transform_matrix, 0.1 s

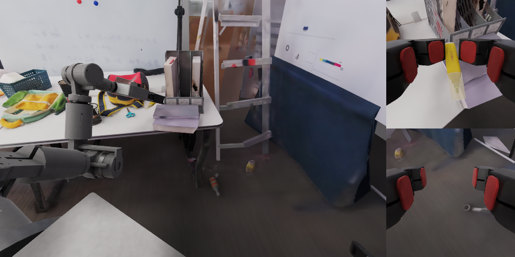R 715 -412 -212, 77 -1 -64, -1 -100 0, 106. L 791 662 129, 84 4 -54, 5 -100 0, 3. Base. Head 31 35. Camera 123 27 569, 70 42 -57, 51 -86 0
right matrix: 0.644 -0.009 0.765 0.715 -0.004 -1.000 -0.008 -0.412 0.765 0.002 -0.644 -0.212; gripper: 0.106
left matrix: 0.543 0.048 0.839 0.791 0.026 -0.999 0.041 0.662 0.840 -0.001 -0.543 0.129; gripper: 0.003
base: 0.000 0.000 0.000
head: 0.542 0.618

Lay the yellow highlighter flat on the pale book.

right matrix: 0.643 -0.008 0.766 0.715 -0.003 -1.000 -0.008 -0.412 0.766 0.002 -0.643 -0.212
left matrix: 0.533 0.101 0.840 0.819 0.052 -0.995 0.086 0.623 0.845 -0.002 -0.535 0.134; gripper: 0.000
head: 0.540 0.618
